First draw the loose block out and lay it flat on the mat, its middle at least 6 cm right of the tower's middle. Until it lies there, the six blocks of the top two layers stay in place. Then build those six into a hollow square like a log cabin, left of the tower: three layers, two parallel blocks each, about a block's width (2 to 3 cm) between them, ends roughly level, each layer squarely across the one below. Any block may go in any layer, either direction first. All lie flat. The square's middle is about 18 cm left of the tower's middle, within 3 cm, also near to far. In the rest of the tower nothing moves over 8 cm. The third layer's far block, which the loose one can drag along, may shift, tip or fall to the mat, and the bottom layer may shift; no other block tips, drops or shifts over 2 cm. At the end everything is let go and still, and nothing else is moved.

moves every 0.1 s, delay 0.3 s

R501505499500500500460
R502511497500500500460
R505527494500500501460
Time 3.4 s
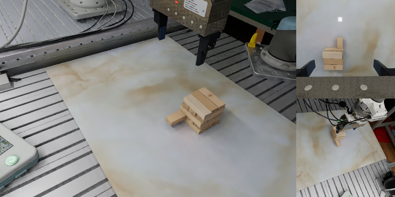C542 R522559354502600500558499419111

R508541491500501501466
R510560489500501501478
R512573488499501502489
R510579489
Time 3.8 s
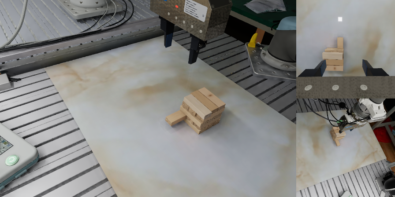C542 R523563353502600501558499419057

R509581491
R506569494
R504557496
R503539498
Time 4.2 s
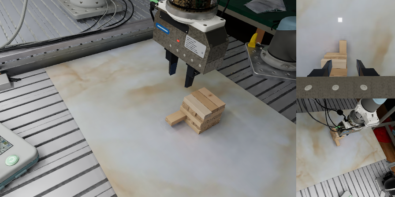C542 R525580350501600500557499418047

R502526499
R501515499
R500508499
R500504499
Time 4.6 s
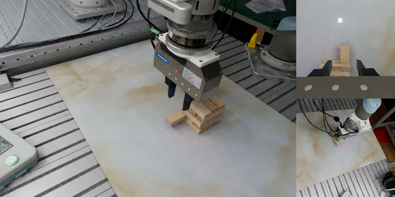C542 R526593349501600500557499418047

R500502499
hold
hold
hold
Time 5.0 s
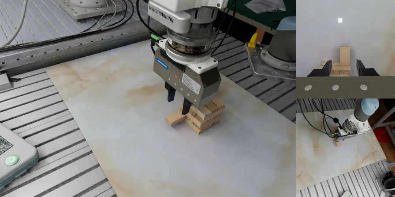C542 R526595349501600500557499418047

R500505500
R500510500
R500518500
R500524500
R500527500
R500527500
R500522500
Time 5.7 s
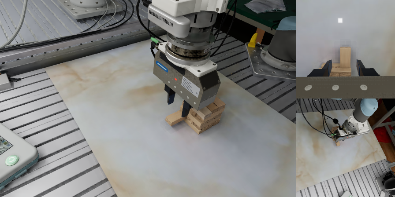C542 R526598349501600500557499418047

R500516500
R500510500
R500505500
R500503500
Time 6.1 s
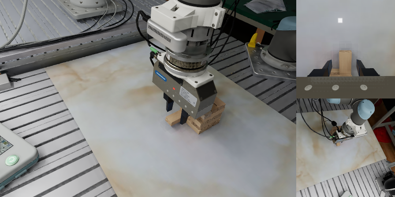C542 R526604349501600500557499418047

hold
R500500500500500501472
R500500500500500501472
R500499500500500501481
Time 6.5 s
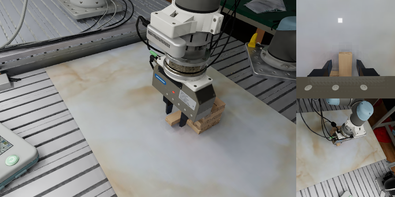C542 R526605349501600500557499418047

R500499501500500500495
R500498501500500500495
R500499501500500500495
R499499501503500502505
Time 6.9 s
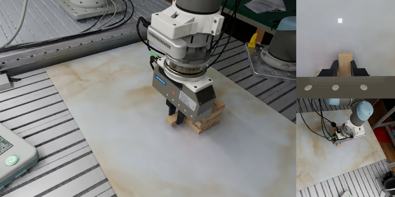C542 R526606349500600500557500418023

R499499501505500504500
R499499501508500506500
R498498500511500508500
R498499500511500508500
R498499500511500508500
R493499507509500506500
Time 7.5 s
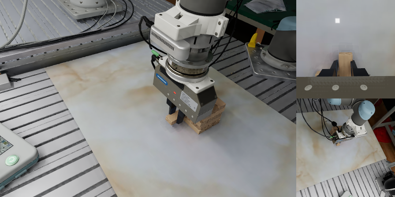C542 R526605350497600504557505418023

R488500514507500505500
R481500525504500503500
R475500534502500502500
R470502538496500497500
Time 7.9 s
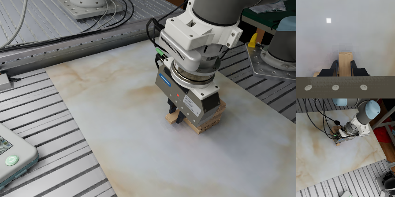C542 R525605351491599513557516419023

R468503539489500492500
R471503532487500490500
R475502526486500490500
R481501518489500492500
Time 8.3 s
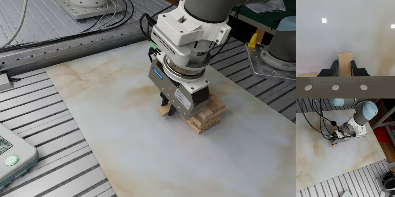C542 R519605359491599513557516419023

R487502512492500494500
R492502507495500496500
R496501503497500498500
R498501501
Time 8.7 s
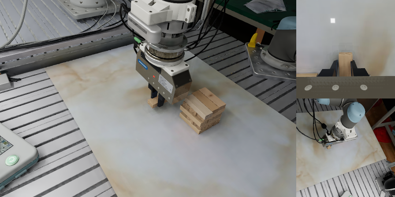C542 R514605364498600504557504418023

hold
hold
hold
hold
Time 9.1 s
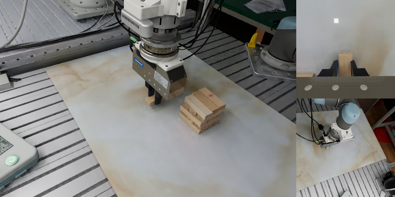C542 R513605366500600500557500418023

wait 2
R500503500
R500505500
R500508500
R500511500
R500510501
R500509501
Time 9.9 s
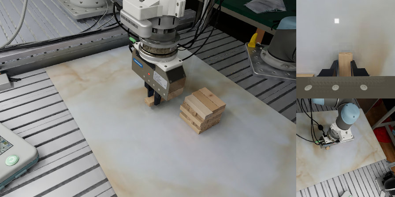C542 R513606365500600500557500418023

R501506501
R501504501
R501503501500500500519
R501502500500500500519
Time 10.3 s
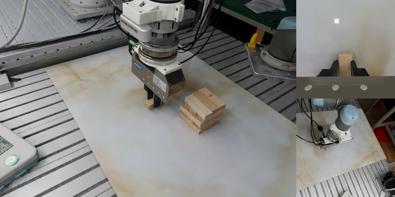C542 R513608365500600500557500418023

R501501500500500500515
hold
hold
hold
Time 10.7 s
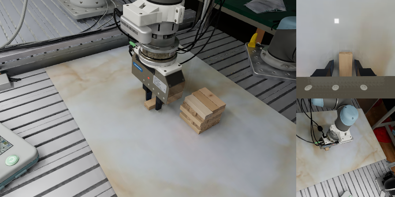C542 R513609365500600500557500418041

hold
R499497500
R499494500
R499485500
R499477500
R502459498500501500540
R505444497500502500540
R524435486500503500540
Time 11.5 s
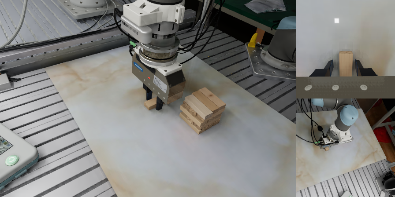C542 R513607365500600500557500418042

R542431475500503500521
R562447464500504500509
R575465456500504500500
R570484459500503500500
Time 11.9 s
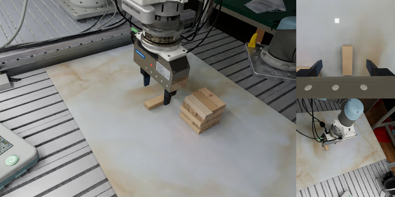C542 R516595364501600500556500417091

R562499465
R544505476
R528508485
R515506491
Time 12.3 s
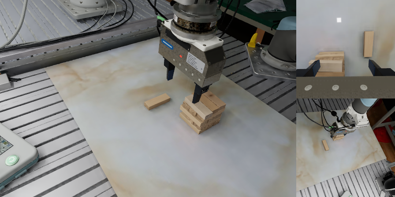C542 R530587355500600500554500416092

R508504495
R504502497
R502500498
hold
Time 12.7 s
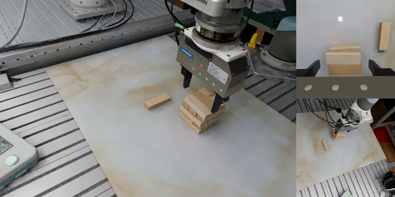C542 R538589350501600500553500415092

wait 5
R500504501500501500500
R500509501
R500514501
R500518501
R500517500
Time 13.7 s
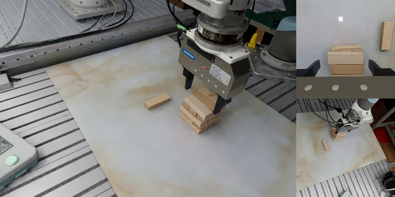C542 R539589350500600500553500415092

R500515500
R500511500
R500507501
R500505501
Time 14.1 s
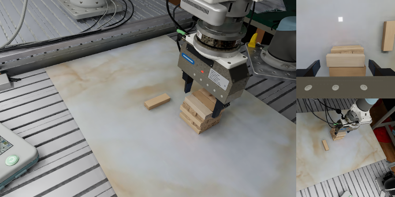C542 R539592350500600500553500415092

R500503501
R500503501500500500477
R500502500500500500477
R500502500500500500484
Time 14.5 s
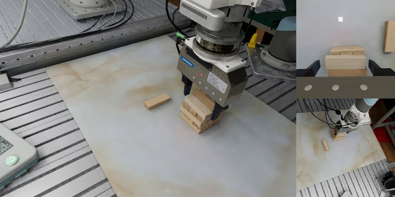C542 R539594350500600500552500415092

R500501500500500500495
R500501501500500500495
R500501501500500500495
R500498501500500500505
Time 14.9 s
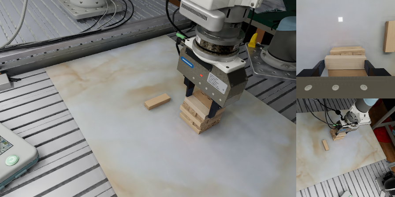C542 R539594350500600500552500415074

R500495500
R499486500
R498478499
R510469489
R523464479
R546470461500499500500
R564477446
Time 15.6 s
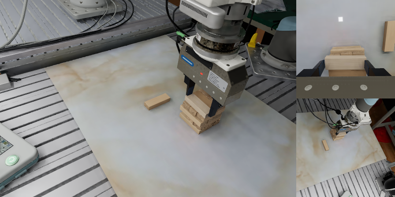C542 R539591349500600500552500415074

R578490435500498500500
R587500428500497500500
R581524434
R572545441
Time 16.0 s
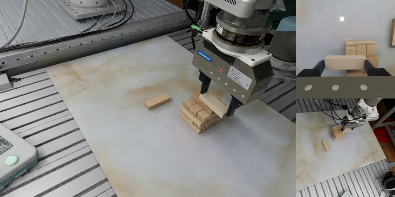C542 R550585340500600500553500415074

R553554458500498500500
R536556472
R521544484
R511531492
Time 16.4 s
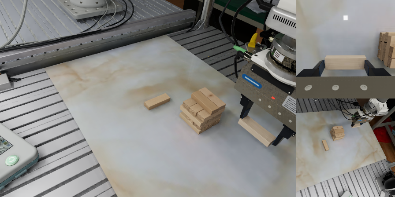C542 R568591324500600500555500416074

R506519496
R503510498
R502505499
R501502500
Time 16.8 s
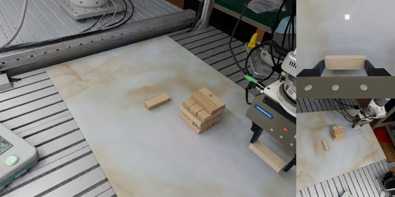C542 R573601320500600500555500417074

hold
hold
hold
hold
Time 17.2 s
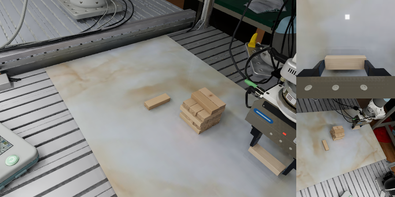C542 R574603320500600500556500417074

R500504500
R501508500
R501512500
R500516500
R500514500
R500512500
R500508500
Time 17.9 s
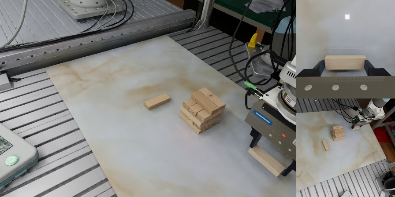C542 R574605320500600500556500417074

R500505500
R500503500500499500519
R500501500500499500519
R500501500500499500515
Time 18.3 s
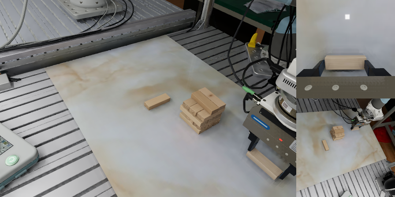C542 R574607320500600500556500417074

hold
hold
hold
R500496500
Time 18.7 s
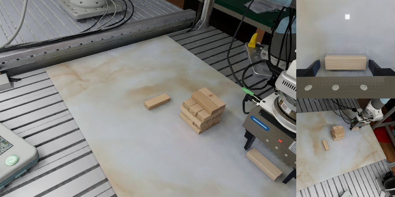C542 R574608320500600500556500417092

R500493500
R500485500
R499476500
R497460502
R495445505
R479438522500502500500
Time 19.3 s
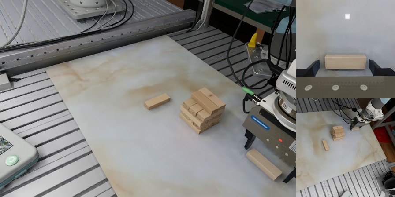C542 R574606320501600500556500417092

R465435539
R448450558
R436465572500503501500
R431481578
